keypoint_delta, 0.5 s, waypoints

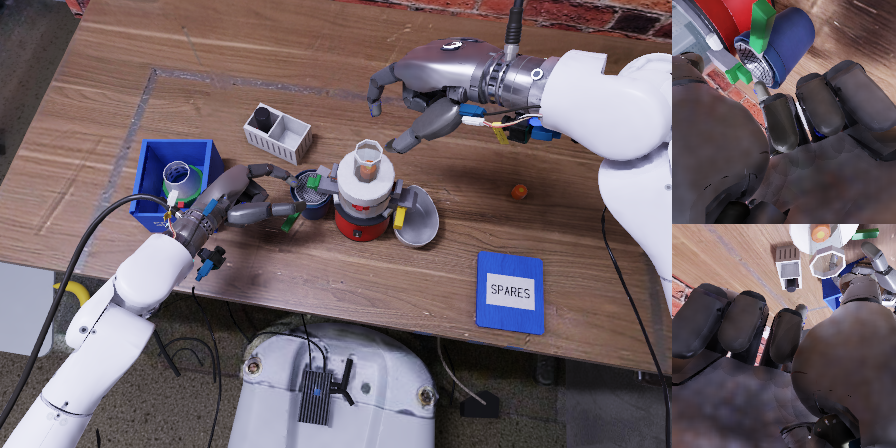R 68 512 334, -34 94 -10, 29 1 -96, 44, tips -54 -137 232, -52 -188 234, -20 -138 138, 3 -141 131, 16 -149 122. L -66 691 315, 89 46 -3, -23 51 83, 55, tips -76 139 214, -75 204 215, -36 150 119, -14 155 117, 2 161 108. Camera 810, 0 93 36, 100 0 0

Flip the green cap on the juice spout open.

R500498500499499506501500498t500500500i500500500r500500500 L505503499500501505502497497t500500500i500500500l500500500
